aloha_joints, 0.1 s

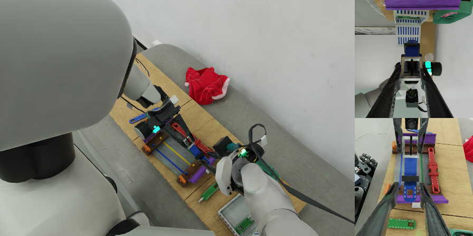R joints -82 -55 115 0 52 35 -18, 262 -93 174, 1 87 -50, 100 0 0, 27. L joints -92 24 -130 3 104 15 24, 263 -26 174, 0 -91 -42, 100 0 0, 24. Camera 22 -224 755, 40 38 -84, 69 -73 0
[-1.599, 0.410, -2.266, 0.059, 1.811, 0.267, 0.413, 0.56, -1.431, -0.955, 2.003, -0.006, 0.916, 0.608, -0.314, 0.64]

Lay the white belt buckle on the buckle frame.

[-1.599, 0.410, -2.266, 0.059, 1.811, 0.267, 0.413, 0.00, -1.391, -0.917, 2.006, 0.032, 0.895, 0.581, -0.337, 0.65]
